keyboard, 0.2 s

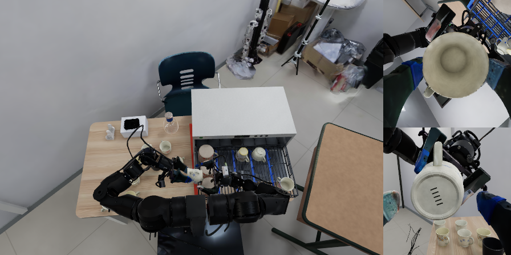R 4 938 293, -90 -43 -3, -5 2 100, 85. L -28 930 291, 86 43 -28, -9 66 75, 65. Camera 1263, -2 87 49, 100 2 0

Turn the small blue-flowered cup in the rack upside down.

L> x41
